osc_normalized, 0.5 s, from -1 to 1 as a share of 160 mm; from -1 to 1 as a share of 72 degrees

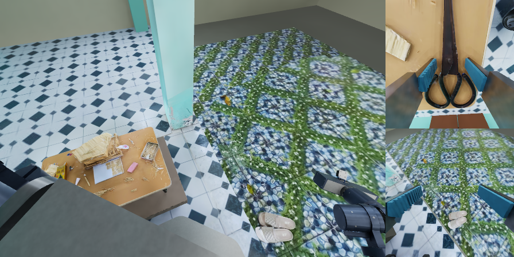R 634 -404 168, 74 0 -68, 0 -100 -1, 92. L 78 629 15, 0 0 -100, -76 -65 0, 47. Base. Head 22 52. Camera 145 29 860, 57 23 -79, 38 -93 1

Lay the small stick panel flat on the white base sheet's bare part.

[0.000, 0.000, 0.000, 0.000, 0.000, 0.000, -0.99, 0.079, 0.024, 0.270, -0.001, 0.002, 0.094, 0.01, 0.000, 0.000, 0.000, 0.000, 0.000]
